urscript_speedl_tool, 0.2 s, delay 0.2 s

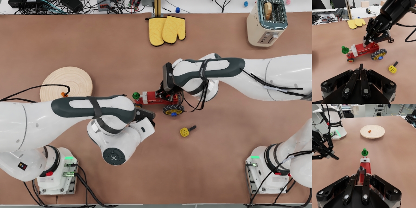R 2 873 385, -65 76 -2, -4 0 100, 20. L -59 871 271, 22 76 61, 94 -1 -33, 0. Camera 1045, -1 93 36, 100 1 0

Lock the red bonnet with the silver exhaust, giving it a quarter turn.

speedl(in_tool([-0.003, 0.001, 0.004, 0.00, 0.00, 0.00]), a=5) # right
rq_move(255) # right
speedl(in_tool([0.000, 0.000, 0.000, 0.00, 0.00, 0.00]), a=5) # left
rq_move(255) # left
